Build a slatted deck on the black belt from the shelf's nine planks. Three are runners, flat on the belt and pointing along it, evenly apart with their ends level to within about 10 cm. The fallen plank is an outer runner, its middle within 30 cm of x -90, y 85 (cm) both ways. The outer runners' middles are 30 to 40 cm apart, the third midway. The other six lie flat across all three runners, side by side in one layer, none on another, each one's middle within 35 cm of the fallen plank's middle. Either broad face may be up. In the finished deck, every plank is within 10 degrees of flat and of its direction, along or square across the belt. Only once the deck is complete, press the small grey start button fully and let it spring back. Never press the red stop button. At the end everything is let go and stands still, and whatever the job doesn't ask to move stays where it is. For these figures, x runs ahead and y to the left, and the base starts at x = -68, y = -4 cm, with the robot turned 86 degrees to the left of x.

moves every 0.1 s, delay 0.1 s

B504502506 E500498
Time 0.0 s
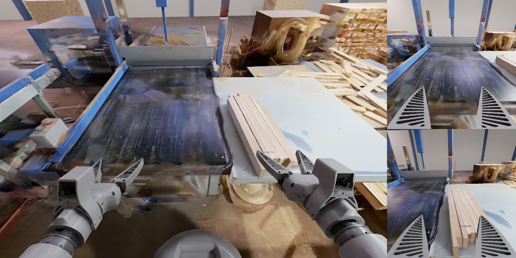C545 R566601325497534594600501503119e549556163 L440606321501538593600500499119e438551158 E500544

B508503512
B511505517
B514506519
B515507519
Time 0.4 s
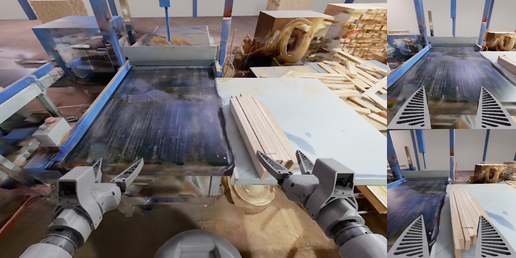C544 R567603330496534594600501503119e550557167 L440608325500538593600500500119e440553163 E500544

B516508519
B516508519
B517508520
B517508520
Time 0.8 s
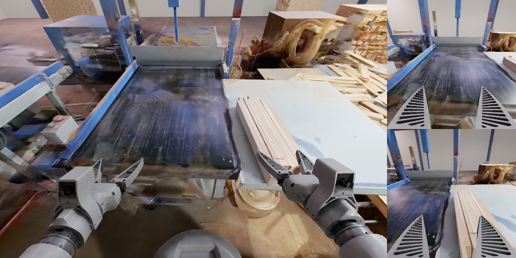C545 R570603327497534594600501503119e552557165 L443608323501538593600500499119e442553161 E500544

B517508520
B516508520
B516508520
B516508520
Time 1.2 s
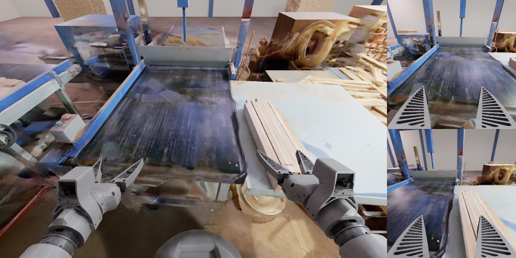C545 R567601325496534594600501504119e551556162 L441607320500538593600500500119e441551157 E500544

B516508520
B517508519
B517508519
B517508519
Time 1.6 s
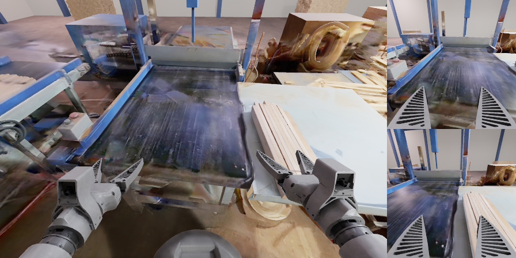C545 R570604325497534594600501503119e552559162 L444609320501538593600500499119e442554158 E500544

B517508520
B516508520
B516508520
B516508520
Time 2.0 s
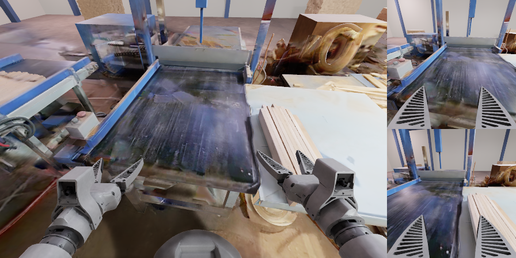C544 R569602330496534594600501503119e552556167 L442607325500538593600500500119e442552162 E500544

B516508519
B517508519
B517508520
B517508520
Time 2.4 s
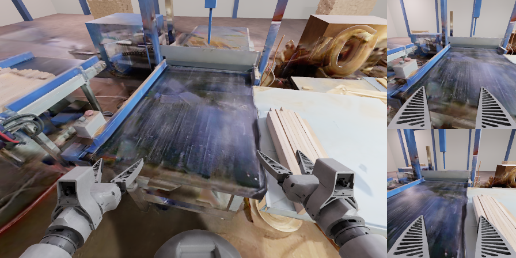C545 R567604329496534594600501504119e551558166 L440609323500538593600500500119e441554160 E500544

B517508520
B517508520
B517508519
B517508519
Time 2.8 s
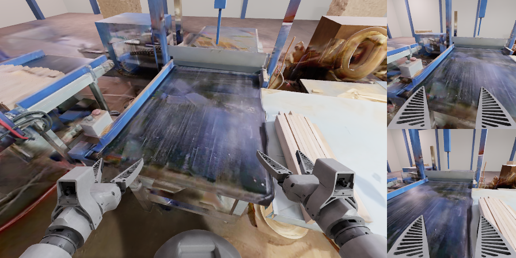C545 R570603327496534594600501504119e554557164 L443608321500538593600500500119e443552159 E500544

B516508520
B516508520
B516507520
B517507520
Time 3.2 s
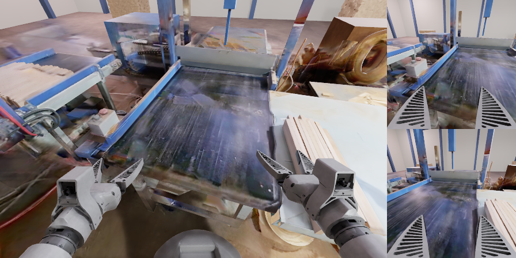C545 R566604335496534594600501503119e550559172 L440610329500538593600500500119e440554167 E500544

B517507520
B517508520
B517508519
B517508519
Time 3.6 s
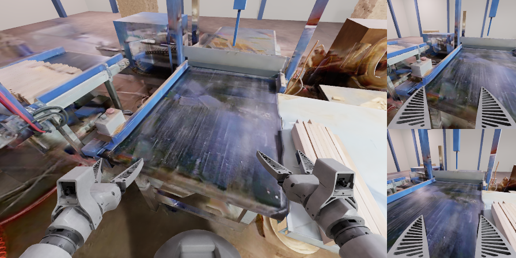C545 R566605327497534594600501503119e548559165 L440610323501538593600500499119e438555161 E500544

B517508519
B517507520
B517507520
B517507520
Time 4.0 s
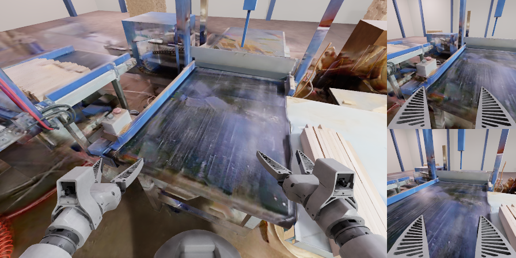C544 R571606330497534594600501502119e552561167 L444612326501538593600500499119e442556164 E500544

B517508520
B517508520
B517508520
B517508520
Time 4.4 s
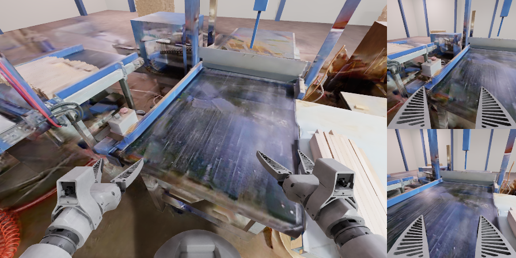C545 R567606328497534594600501503119e549561165 L440611323501538593600500499119e439556161 E500544

B516507519
B516507519
B516507519
B517507520
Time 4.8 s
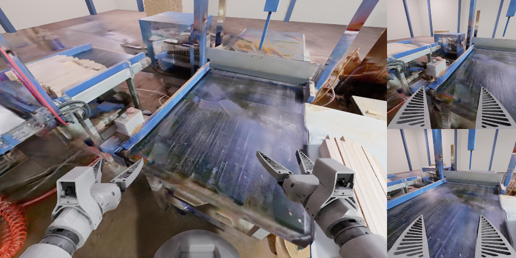C544 R569602329497534594600501503119e552557167 L443608325500538593600500500119e441552162 E500544

B517507520
B517507520
B517507520
B517508519
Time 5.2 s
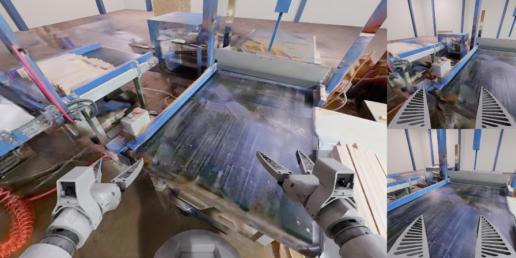C545 R567601327498534594600501502119e548555164 L441606324502538593600500498119e438550161 E500544

B517508519
B517508519
B517507520
B517507520
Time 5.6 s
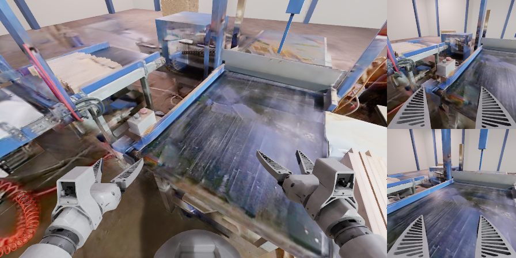C545 R568600325497534594600501503119e550555163 L441606321501538593600500499119e440550158 E500544

B517507520
B517507520
B517507520
B517507519
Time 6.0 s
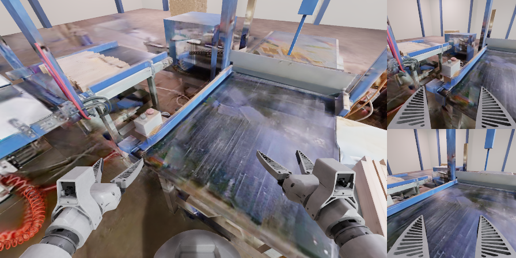C545 R566604327497534594600501503119e549558164 L440609322501538593600500499119e439554160 E500544

B517507520
B517507519
B517507520
B513505514
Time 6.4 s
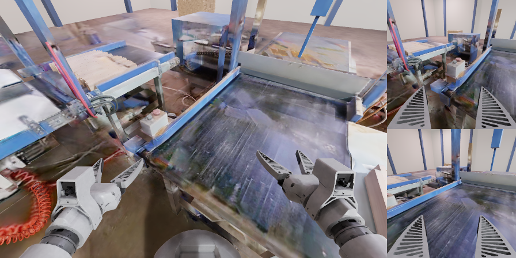C544 R570603330495534594600501504119e555557167 L443608324499538593600500501119e445552161 E500544

B510504509
B506502504
hold
hold
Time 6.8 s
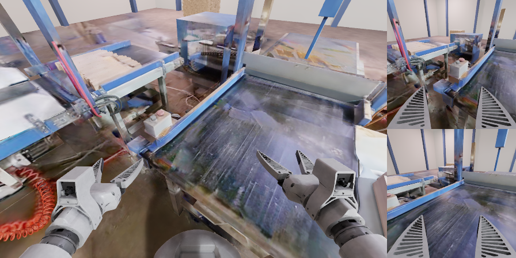C545 R567603327497534594600501503119e549557165 L441608323501538593600500499119e439553161 E499545

hold
hold
E356536
E357536
E402515
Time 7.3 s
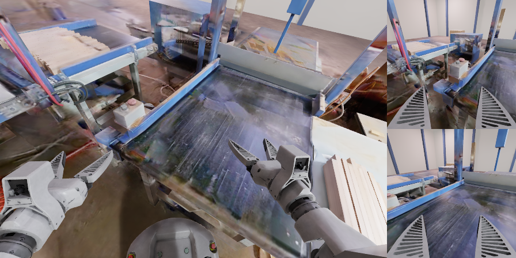C547 R562602332487534593599501514119e562557168 L437608314491538592599500510119e453552152 E489548

E475502
hold
hold
R509502499499501500462
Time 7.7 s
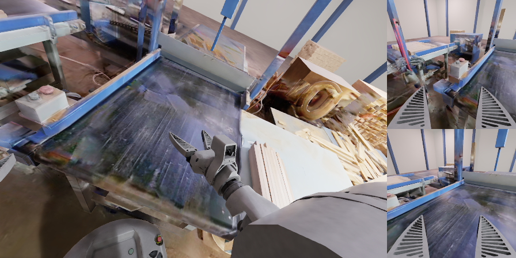C544 R528602344462534586592501540119e572556187 L412608294466538586593500536119e471552142 E471551

R518503497499502500462
R527504495498503499482
R534507494497503499500e508485495
R536507493497503499500e511484496
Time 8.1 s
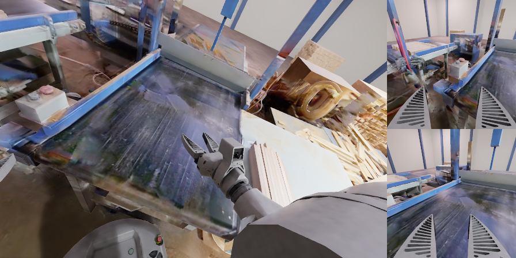C544 R537603344465535587593502537078e572554186 L412608294466538586593500536119e471552142 E471551

R534508493498503499500
R534508493498503499500
R536508493497504499500e510485497
R536507493497504499500e514484498
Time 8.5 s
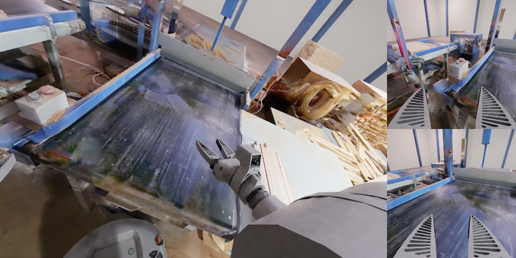C544 R551605342470538587595501532078e575549184 L412608294466538586593500536119e471552142 E471551

R536508492497503499500
R536508492497503499500
R536507493497504499500
R536507493497504499500e512487500
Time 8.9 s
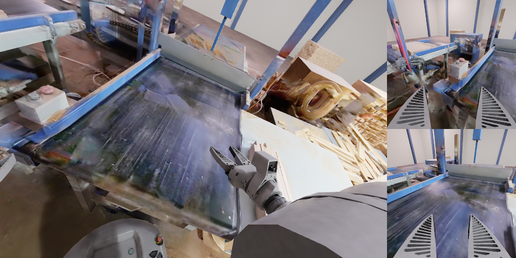C544 R566607339474541587596501528078e579544184 L412608294466538586593500536119e471552142 E471551

R536507493497504500500e515487501
R536508493497503499500
R535507493498503499500
R535506493498503500500
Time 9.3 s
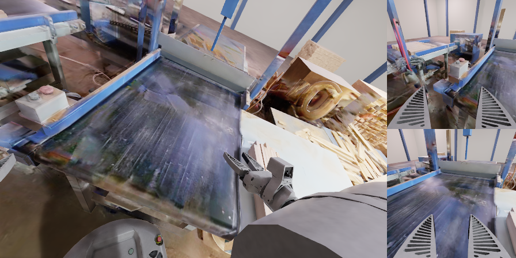C544 R581609337479544587597501522078e582540184 L412608294466538586593500536119e471552142 E471551

R536506494497504500500e510493502
R536507494497504499500e511493502
R536507493497503499500
R536506493498503499500
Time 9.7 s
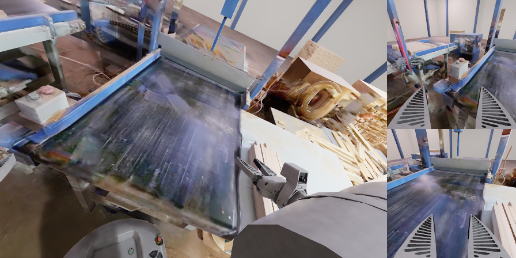C544 R595611335484547587599501517078e586538185 L412608294466538586593500536119e471552142 E471551

R535506494498503499500
R535506494498504500500
R535506494497504500500
R535506495497503500500
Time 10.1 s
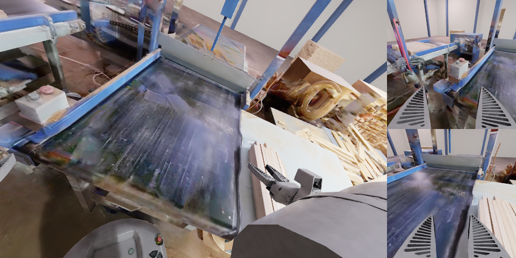C544 R610613333489550586599501512078e589538186 L412608294466538586593500536119e471552142 E471551

R534507495497503500500
R535507495498503500500
R535506495498503500500
R535505495498504500500
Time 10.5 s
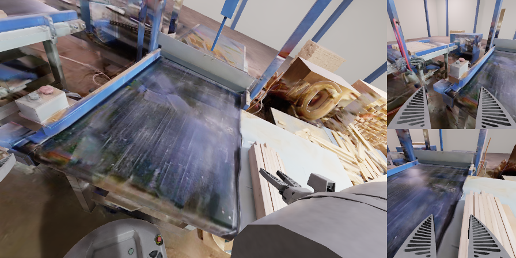C544 R625615330493553584600500508079e593538188 L412608294466538586593500536119e471552142 E471551

R534506495498504500500
R535506496498503500500
R535506496498503500500
R534506496498503501500
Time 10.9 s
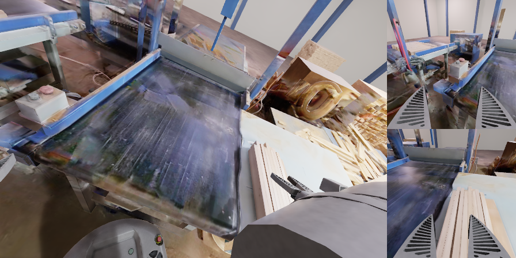C544 R640617328498556583600500502079e597539190 L412608294466538586593500536119e471552142 E471551

R534505496497503501500
R535505496497504500500
R534506496498504500500
R534506496498503500500
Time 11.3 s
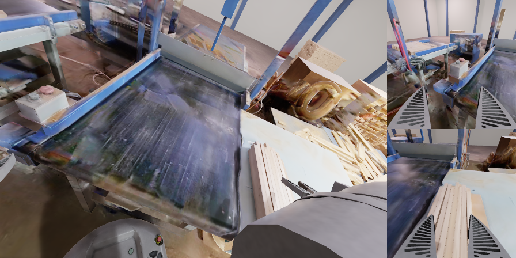C544 R654619326502559581600500497079e602540194 L412608294466538586593500536119e471552142 E471551

R535505496498503500500
R535505496498503501500
R535505496498504501500
R535506497498504500500
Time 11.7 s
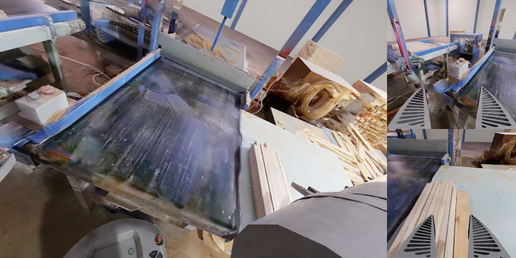C544 R669621323506562578600499492079e607541198 L412608294466538586593500536119e471552142 E471551

R534507497498503500500
R532512498499503501500
R530516498499503501500
R525523499
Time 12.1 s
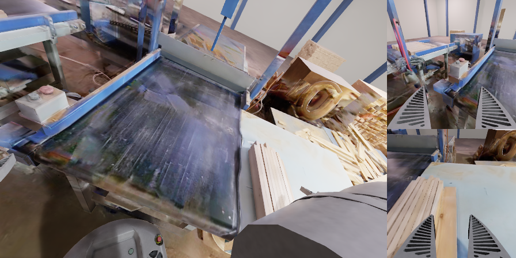C544 R683625321510564576599499487079e611544204 L412607294466538586593500536119e471552142 E471551

R519524500499501500500
R511517503
R505515503
R504517502
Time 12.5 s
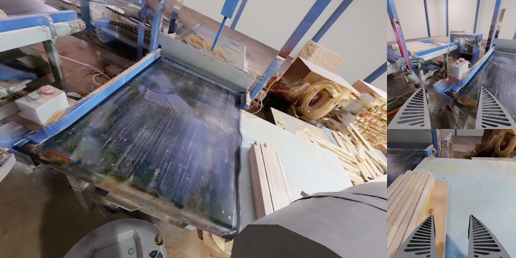C544 R691633320512565575599499486079e614550210 L412607294466538586593500536119e471552142 E471551

R504515502
R502512503
R501510502
R501508502
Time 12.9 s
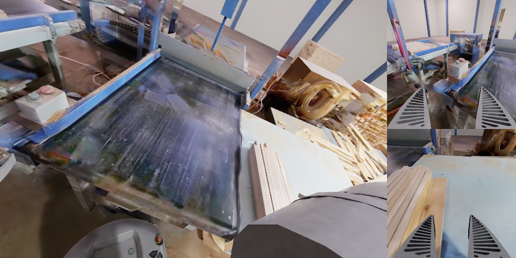C544 R693639320512565575599499486079e614554213 L412607294466538586593500536119e471552142 E471551

R500507502
R500507502
R500507502
R500507502
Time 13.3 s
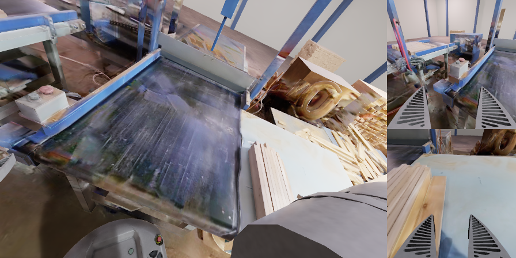C544 R693641320512565575599499486079e614556214 L412607294466538586593500536119e471552142 E471551

R499506502
R498504502
R498502502
R498501502
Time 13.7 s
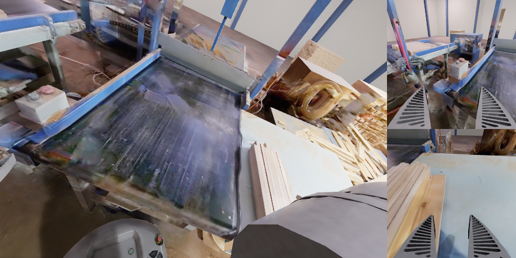C544 R694643320512565575599499486079e614557215 L412607294466538586593500536119e471552142 E471551

R498501502
R499501502
R499501501
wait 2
R497501500
R495502500
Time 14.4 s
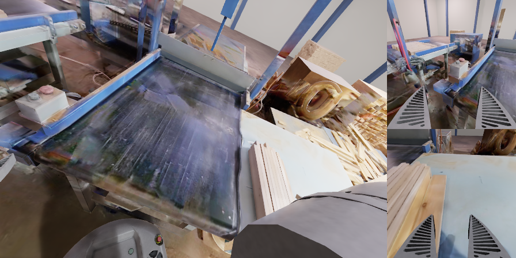C544 R693643321511565575599499486079e614557215 L412607294466538586593500536119e471552142 E471551

R495502500
R498502499
R498502498
R497502498
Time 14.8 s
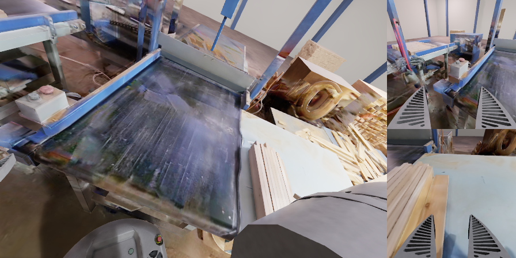C544 R691643321511564576599500486079e614557214 L412607294466538586593500536119e471552142 E471551

R496502498
R498502497
R498502496
R497503496
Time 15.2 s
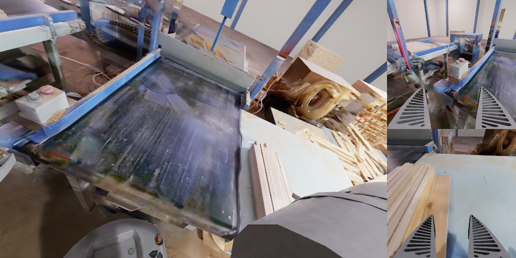C544 R689644322511564576599500487079e613557213 L412607294466538586593500536119e471552142 E471551

R496503497
R498502497
R498502497499501500500
R497503497
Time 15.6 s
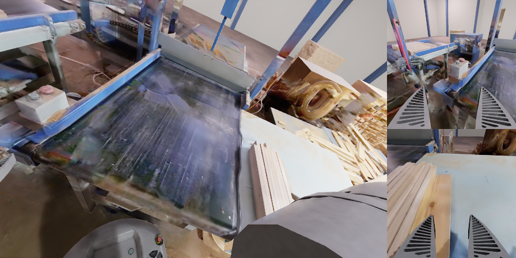C544 R687644322511564576599500486079e612557212 L412607294466538586593500536119e471552142 E471551

R496503497
R498502497
R500503497
R502505496
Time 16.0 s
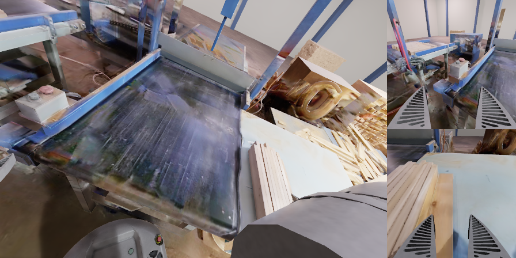C544 R685645322511565576599500486079e611557211 L412607294466538586593500536119e471552142 E471551

R502505497
R502505499
R501505500
R501504501
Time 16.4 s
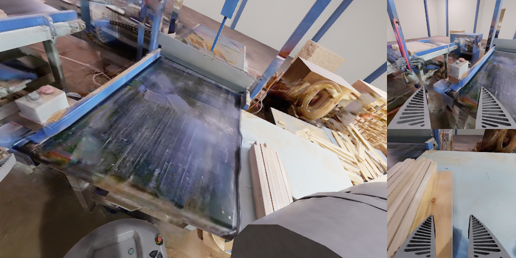C544 R686648320511565575599500486079e611558211 L412607294466538586593500536119e471552142 E471551

R501504501
R501505501
R500500500
R500500500
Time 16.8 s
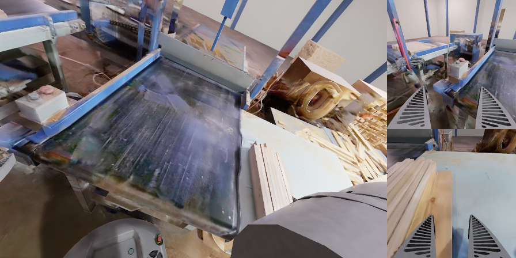C544 R686648321511564576599499486079e611559212 L412607294466538586593500536119e471552142 E471551

R501500499
R502500498
R502501498
R502503498
R508503496
R515502495
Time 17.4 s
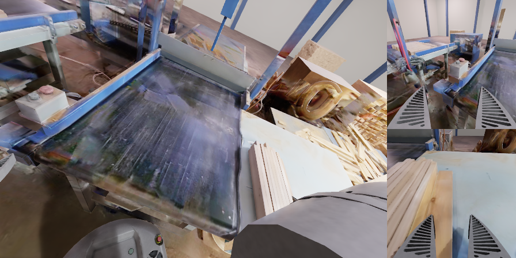C544 R686648322511564576599500486079e611559213 L412607294466538586593500536119e471552142 E471551

R518502495
R517502495
R513502495
R509502496
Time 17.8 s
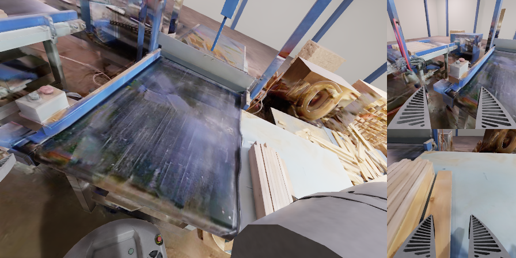C544 R691648321510564576599500486081e613560216 L412607294466538586593500536119e471552142 E471551

R508502496
R509502496
R510502496
R510502496
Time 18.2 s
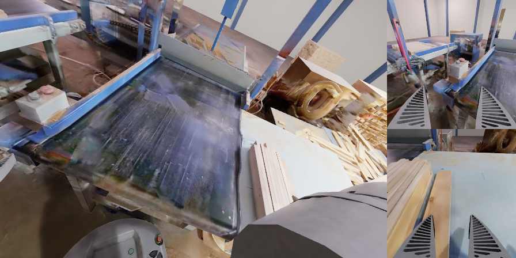C544 R693648321510564576599500486081e614561218 L412607294466538586593500536119e471552142 E471551

R509502495
R508502496
R506502496
R504502497
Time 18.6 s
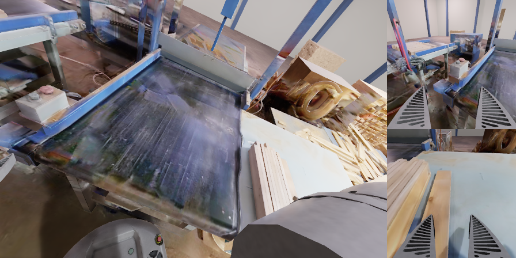C544 R695648321510564576599500486081e614562219 L412607294466538586593500536119e471552142 E471551

R503502497
R503502497
R503502497
R503502497
R503502497
R503502497
R503492497500501499540
R503483498500501499539
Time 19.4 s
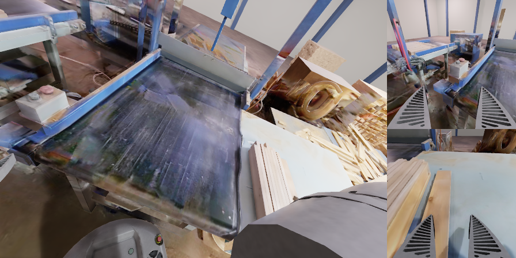C544 R695648321511564576599500486089e614561219 L412607294466538586593500536119e471552142 E471551

R494486505499501500522
R488494511
R487498512499502499500
R494504506
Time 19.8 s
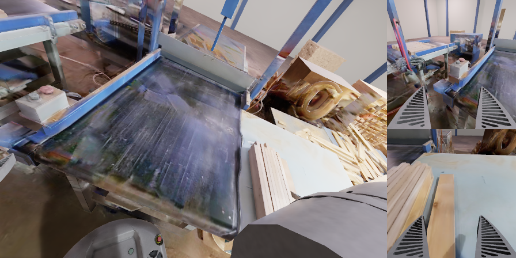C544 R691644324512565575599499485118e614558216 L412607294466538586593500536119e471552142 E471551

R498509500
R500511499
R501508502
R501506502
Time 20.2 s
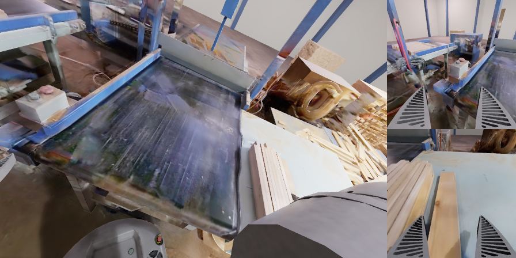C544 R689648325513565575599499484118e613560216 L412607294466538586593500536119e471552142 E471551

R501505502
R502505501
R502505501
R502505501
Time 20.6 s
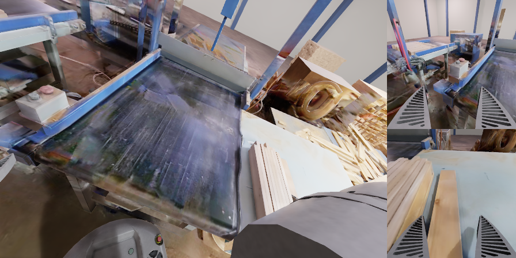C544 R689650325513565575599499484118e613561216 L412607294466538586593500536119e471552142 E471551

R501503501
hold
hold
hold
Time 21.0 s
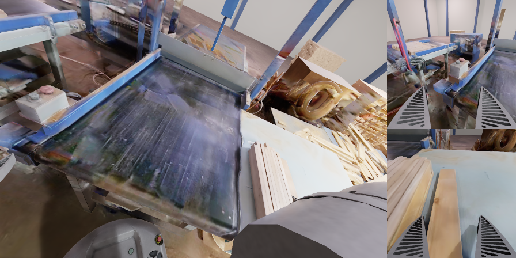C544 R690651325513565575599499484118e613562217 L412607294466538586593500536119e471552142 E471551

hold
R501500500500500500460
R501500500500500500460
R500500500500500500460
R500500499500500500460
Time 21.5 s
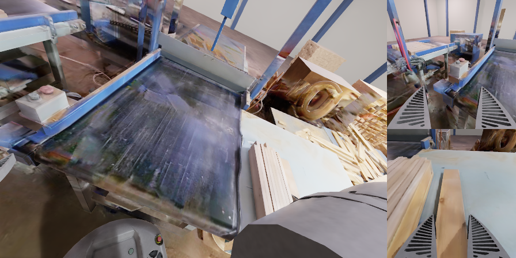C544 R690651325513565575599499484069e613562217 L412607294466538586593500536119e471552142 E471551

R500500499500500500460
R500500500500500500460
R500500500500500500460
R500490500
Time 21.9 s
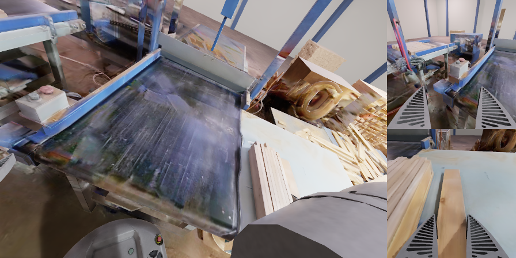C544 R690651325513565575599499484068e613561217 L412607294466538586593500536119e471552142 E471551

R500481500
R502464499
R502455497
R502456496
